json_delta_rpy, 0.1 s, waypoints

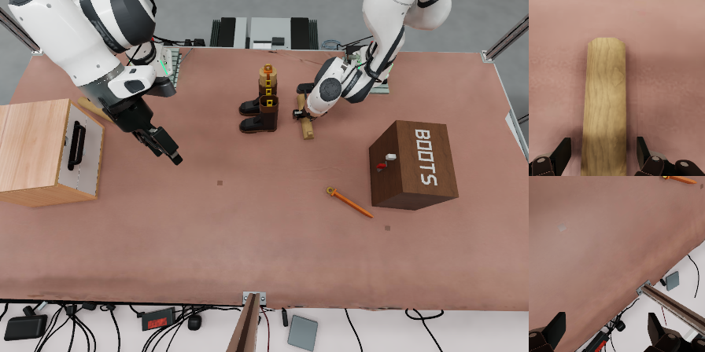R 610 -210 398, 38 32 -87, 44 76 47, 88. L 231 212 15, -34 -5 -94, -12 99 -1, 71. Camera 836 32 936, -32 -1 -95, -2 100 0

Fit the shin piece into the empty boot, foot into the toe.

{"right": {"position": {"x": 0.3, "y": 0.3, "z": -0.3}, "rotation": {"roll": 0.2, "pitch": 0.0, "yaw": 0.0}, "grip": 1.00}, "left": {"position": {"x": -0.4, "y": 0.3, "z": 0.4}, "rotation": {"roll": 0.1, "pitch": 0.1, "yaw": -0.1}, "grip": 0.35}}
